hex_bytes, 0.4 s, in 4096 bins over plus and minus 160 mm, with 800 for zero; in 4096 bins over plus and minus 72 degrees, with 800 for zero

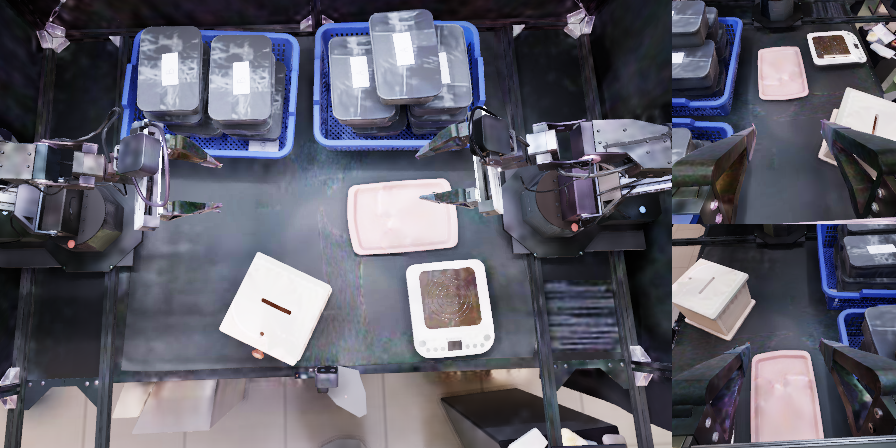R 139 678 213, -86 50 -3, -3 1 100, 59. L -181 677 198, 86 50 2, 3 0 -100, 59. Camera 952, 1 98 20, 100 -1 0

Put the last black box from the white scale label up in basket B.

done
